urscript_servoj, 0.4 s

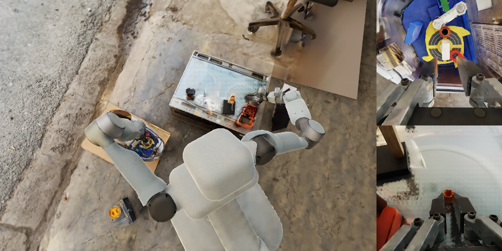R joints -89 29 35 55 43 24 -63, 327 -553 205, 63 53 -57, 64 -77 1, 12. L joints 139 79 -39 -94 83 -14 -7, 404 211 168, 0 0 -100, 96 29 0, 25. Camera 23 89 1531, 23 -13 -96, -49 -87 0
servoj([-1.5538, 0.5143, 0.6189, 0.9556, 0.7471, 0.4191, -1.0912]) # right
rq_move(224) # right
servoj([2.4196, 1.3707, -0.6874, -1.6413, 1.4535, -0.2395, -0.1249]) # left
rq_move(191) # left

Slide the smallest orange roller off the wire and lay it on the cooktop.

servoj([-1.5295, 0.5248, 0.6013, 0.9351, 0.7372, 0.4265, -1.0972]) # right
rq_move(235) # right
rq_move(189) # left
